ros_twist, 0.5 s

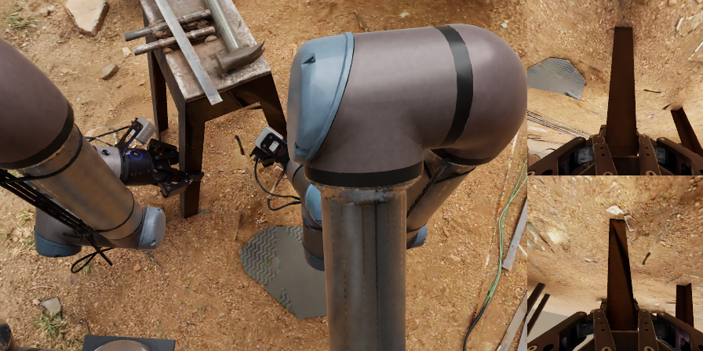R 528 5 -244, 77 30 -56, -46 87 -16, 39. L 426 187 -236, 29 -73 -61, 89 44 -9, 39. Camera 80 3 529, 40 4 -92, 5 -100 -2

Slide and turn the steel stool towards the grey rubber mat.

right_twist: {linear: {x: 0.006, y: -0.019, z: 0.002}, angular: {x: -0.01, y: 0.00, z: 0.09}}
right_gripper: {position: 0.000}
left_twist: {linear: {x: -0.009, y: -0.029, z: 0.001}, angular: {x: 0.00, y: 0.00, z: 0.08}}
left_gripper: {position: 0.000}
